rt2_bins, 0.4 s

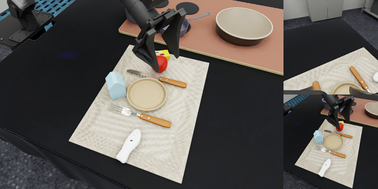R 641 -97 121, 80 -36 -48, -40 -92 2, 74. Camera 731 -447 468, -25 52 -82, 92 40 -2

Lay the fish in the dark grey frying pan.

0 111 85 129 128 126 95 2
